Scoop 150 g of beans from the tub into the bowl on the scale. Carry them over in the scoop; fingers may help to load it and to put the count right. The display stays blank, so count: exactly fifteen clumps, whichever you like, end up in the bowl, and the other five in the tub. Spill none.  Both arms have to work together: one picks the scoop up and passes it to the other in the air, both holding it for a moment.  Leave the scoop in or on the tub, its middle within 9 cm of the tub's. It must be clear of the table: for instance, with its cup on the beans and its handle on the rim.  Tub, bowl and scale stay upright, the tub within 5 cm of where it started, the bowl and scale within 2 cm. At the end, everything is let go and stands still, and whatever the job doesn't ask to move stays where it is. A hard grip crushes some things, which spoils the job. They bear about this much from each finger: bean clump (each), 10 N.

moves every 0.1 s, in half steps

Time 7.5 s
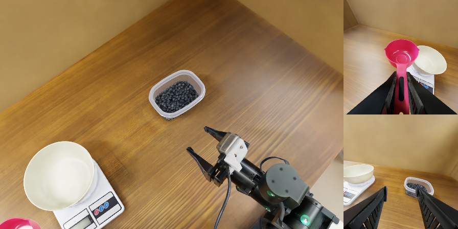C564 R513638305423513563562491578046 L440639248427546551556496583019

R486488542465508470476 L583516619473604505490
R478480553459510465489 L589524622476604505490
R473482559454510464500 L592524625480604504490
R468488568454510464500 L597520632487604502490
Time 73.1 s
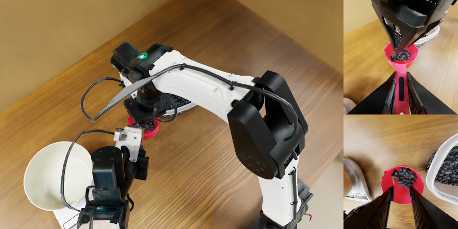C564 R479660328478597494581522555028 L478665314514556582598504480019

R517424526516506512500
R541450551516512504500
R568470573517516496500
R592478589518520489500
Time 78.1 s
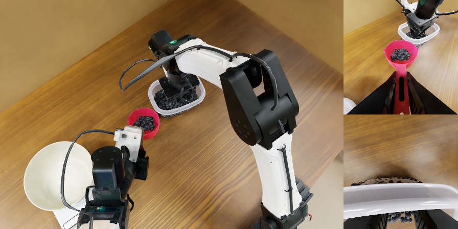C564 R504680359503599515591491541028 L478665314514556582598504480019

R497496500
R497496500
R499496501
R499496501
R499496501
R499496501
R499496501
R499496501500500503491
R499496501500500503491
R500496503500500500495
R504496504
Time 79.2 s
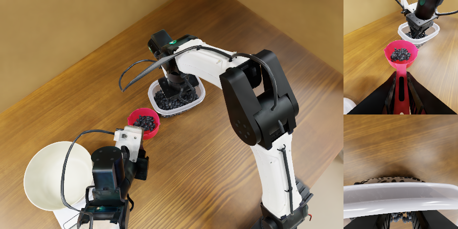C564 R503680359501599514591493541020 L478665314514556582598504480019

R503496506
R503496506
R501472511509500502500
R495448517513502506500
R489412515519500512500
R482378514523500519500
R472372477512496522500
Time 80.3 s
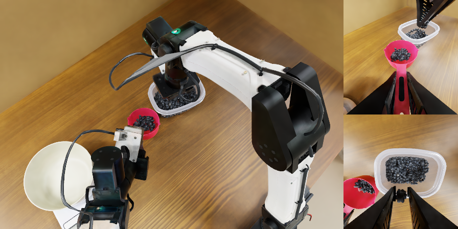C564 R499659347491599511589502546019 L478665314514556582598504480019

R485488492498500509500
R489486506505502507500
R492486509504502504500
R492486509504502504500
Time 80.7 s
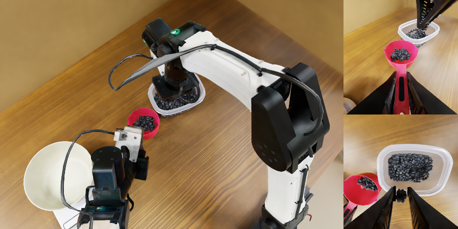C564 R498659345490599508589505546019 L478665314514556582598504480019

R492486509506500505500
R492486509504500504500
R495486509504500504500
R496488507
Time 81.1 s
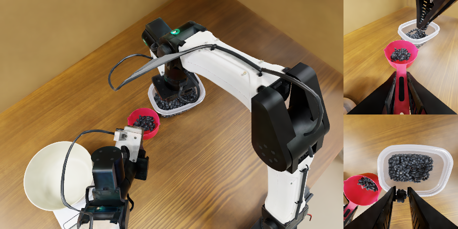C564 R498659345490599508589506546019 L478665314514556582598504480019

R496488507
R496488507
R497490506
R497492506
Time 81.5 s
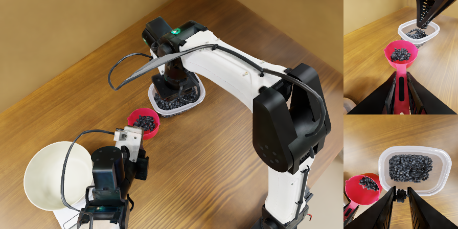C564 R498658345489599509589506546019 L478665314514556582598504480019

R497494506
R497496506
R499498504
R499498501
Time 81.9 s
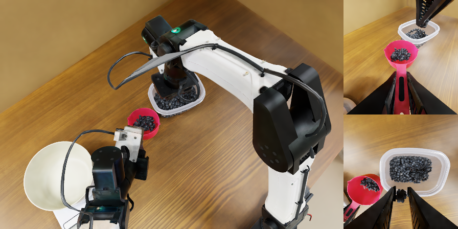C564 R497657346488599510589506546019 L478665314514556582598504480019

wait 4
R487498488500498503500
R471494479497494506500
R438490449494488513500
R410488423488482519500
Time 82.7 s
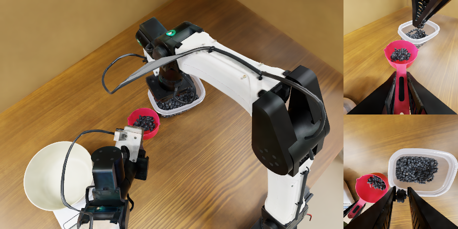C564 R492656342484598508586510549019 L478665314514556582598504480019

R404506409481482518500
R408526408474482514500
R443546437476490505500
R472566466480496495500
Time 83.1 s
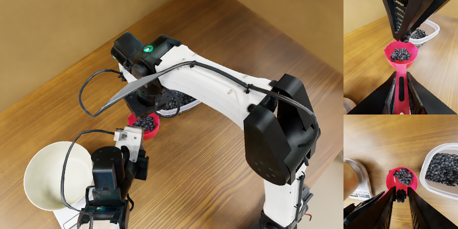C564 R479655330475597499580521557019 L478665314514556582598504480019

R492566485484500491509
R501554490488500489509
R500536492491500492500
R500532492493500493500
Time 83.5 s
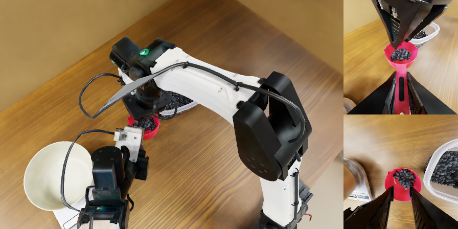C564 R478659329477597496580521556028 L478665314514556582598504480019

R501534493493500493500
R504536490493500493500
R504488493499502501500
R507436495508504512500
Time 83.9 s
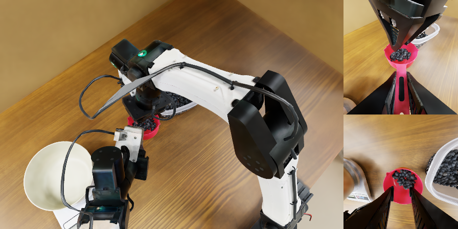C564 R478661329478597495581521555028 L478665314514556582598504480019

R515432508512506511500
R525438517512506508500
R551462542511512499500
R572478566514516494500
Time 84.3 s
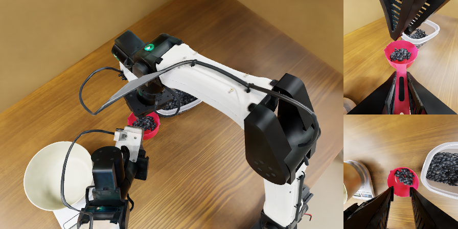C564 R479654330474596498581523555028 L478665314514556582598504480019

R594486586516520488500
R606492589518518484500
R608500583516516479500
R608510574513514477500
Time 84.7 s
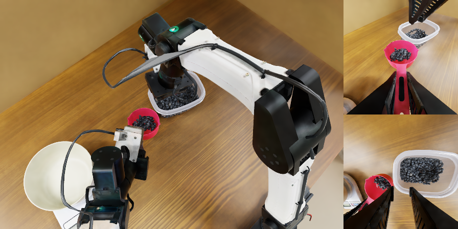C564 R493655345479598507589516544028 L478665314514556582598504480019

R589512557510510480500
R570512542508506483500
R546512523505502486500
R532512513502500489500
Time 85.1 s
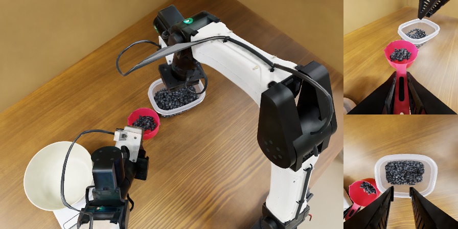C564 R501655351484598511591510540028 L478665314514556582598504480019

R526512507501498490500
R523512507501498490500
R523510507501500490500
R523510507501500490500
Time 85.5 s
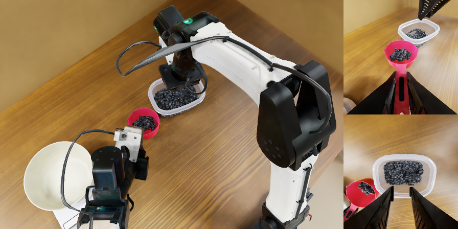C564 R501656351486598511591508541028 L478665314514556582598504480019

R520508505501500493500
R514504502
R507504498
R504504496
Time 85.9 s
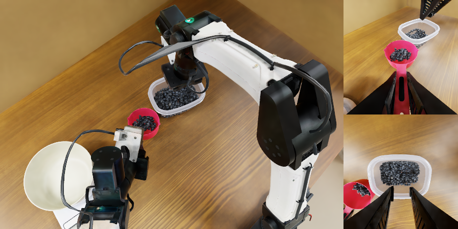C564 R503656352488599512591506541028 L478665314514556582598504480019

R503504494
R503504494
R501504496
R501502496
hold
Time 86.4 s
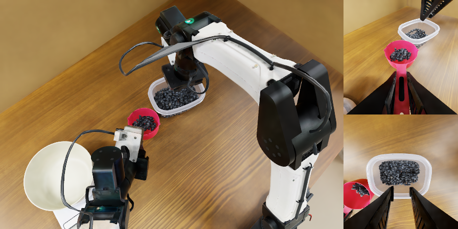C564 R504657352489599512591506541028 L478665314514556582598504480019

hold
hold
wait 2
R482500514508496510500
R466502526516492518500
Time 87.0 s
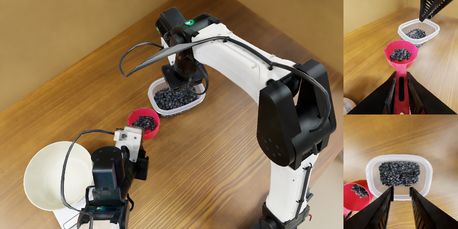C564 R503658353487598515591506541028 L478665314514556582598504480019

R456512530518486519500
R453522525516484518500
R455538516513472512500
R462558509507462504500
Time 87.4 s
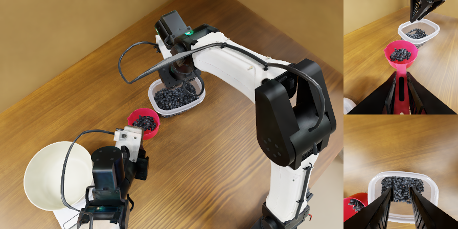C564 R497662359478594525587508549028 L478665314514556582598504480019

R477572493496468496500
R485580484487478494500
R491572481484486494500
R489560485487492496500
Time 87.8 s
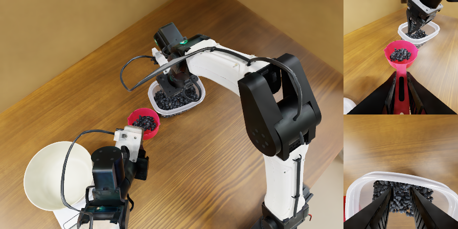C564 R497673358480596518582506556028 L478665314514556582598504480019

R490546488489504501500
R490538488486514503500
R487530491484546512500
R487528494480576516500
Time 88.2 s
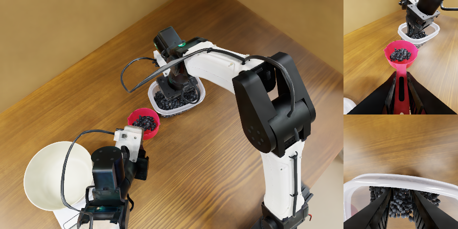C564 R497676358481597516588510547028 L478665314514556582598504480019

R487524496486544512500
R486522498497502503500
R487520499500484500500
R489520498500484500500
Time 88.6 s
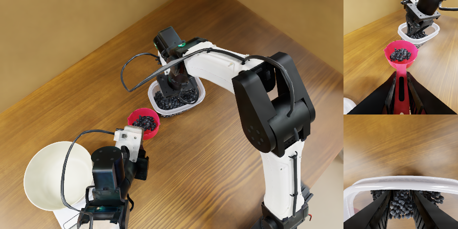C564 R497676358480597516591512539028 L478665314514556582598504480019

R487520496497490500500
R487520496497494500500
R487522496
R487522496
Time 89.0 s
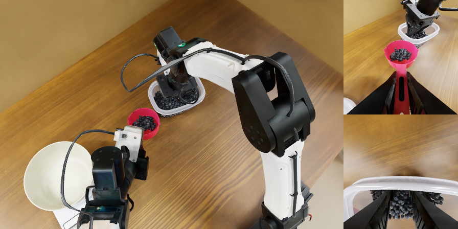C564 R497676358480597516591512540028 L478665314514556582598504480019

R490520496
R490520496
R490518496
R490518496
R490518496
R490518496
R490518496
R490518496
R490518496
R490518496
R487522502503476497500
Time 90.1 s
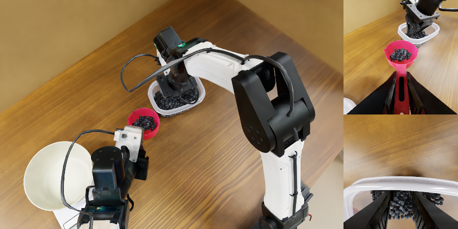C564 R497676358480597516590512542028 L478665314514556582598504480019

R485526508510452495500
R480526507511436494500
R481528497510430492500
R488528484493480499500
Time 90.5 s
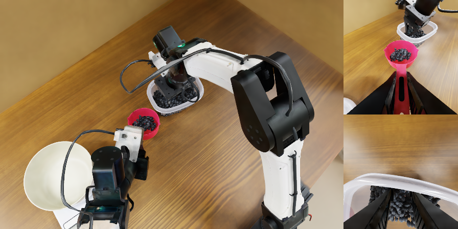C564 R495676359477596518578507562028 L478665314514556582598504480019

R492526473478528507500
R500526470468572511500
R507526466462598512500
R516524477469600507500
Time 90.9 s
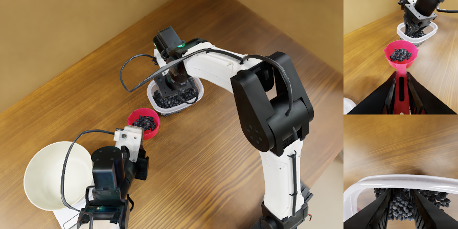C564 R494676358475596515590517540028 L478665314514556582598504480019

R522522488479594500500
R521522500492540490500
R519520512508490483500
R512516511512460484500
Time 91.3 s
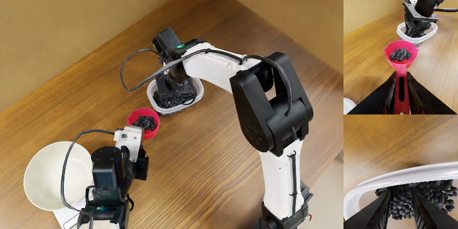C564 R494676358476596515595520523028 L478665314514556582598504480019

R504514504511448485500
R506514503508462488500
R507514501504478490500
R507512501502490491500
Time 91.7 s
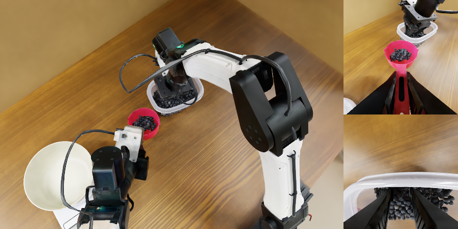C564 R494676357476596514590516541028 L478665314514556582598504480019

R507512501501496493500
R507512501501498493500
R507512501500500494500
R507512501
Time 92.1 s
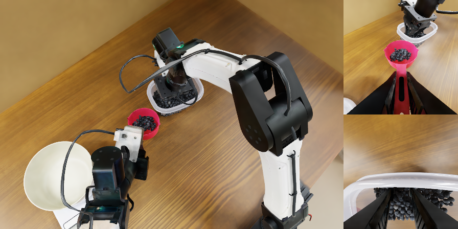C564 R494677357476596514589516542028 L478665314514556582598504480019

R507510501
R507510501
R503502503
R502490504
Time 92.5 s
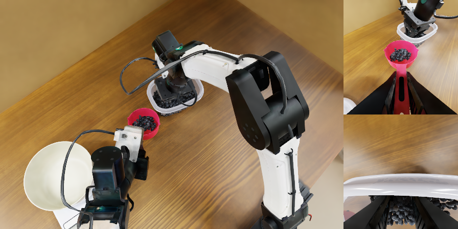C564 R495679357478597513590514542028 L478665314514556582598504480019

R502492504
R500492503
R500492503
R500492503
R500492503
R500492503
R500492503
R499492501
R499492501501500501491
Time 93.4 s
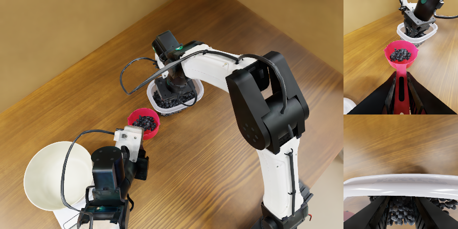C564 R495679357479597514590513542026 L478665314514556582598504480019

R499492501501500501491
R496492502500500503495
R494492500
R493492499
R493492499
R490468505505500507500
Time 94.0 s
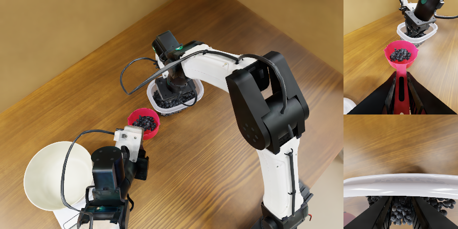C564 R496679357480597514590512542020 L478665314514556582598504480019

R489446509510500509500
R488410510516500512500
R483380509522500515500
R490384488515498508500
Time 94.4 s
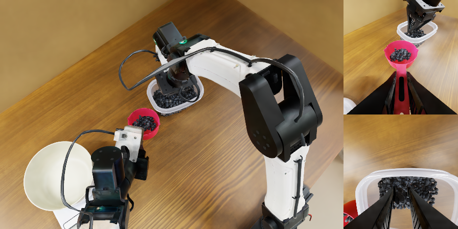C564 R496668357477595519590513542020 L478665314514556582598504480019

R493398466504496498500
R494436454495494490500
R495460455491494486500
R500474465492496485500
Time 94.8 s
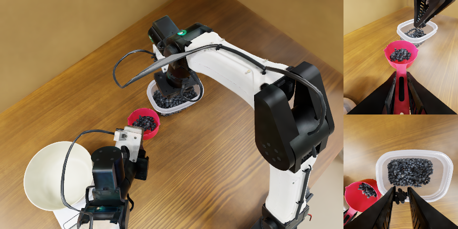C564 R498660348484598510589510545020 L478665314514556582598504480019

R500478473495498487500
R494484492503500494500
R492488500
R492488506506502500500
